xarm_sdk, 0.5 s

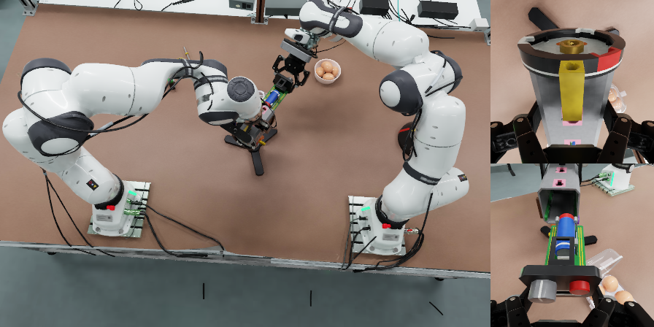R 454 -105 192, -60 39 -70, 53 85 2, 78. L 255 -1 238, 24 -13 -96, 52 85 2, 75. Camera -302 10 1276, 36 1 -93, 6 -100 1
right.set_servo_cartesian([454.4, -104.9, 192.3, 178.0, -45.4, 149.7])
right.set_gripper_position(746)
left.set_servo_cartesian([255.1, -1.2, 237.7, 179.0, 15.5, 148.4])
left.set_gripper_position(721)

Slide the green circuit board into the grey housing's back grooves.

right.set_servo_cartesian([444.4, -115.8, 192.8, 179.5, -44.7, 149.0])
right.set_gripper_position(358)
left.set_servo_cartesian([243.5, 8.3, 211.8, 179.4, 12.1, 147.6])
left.set_gripper_position(335)
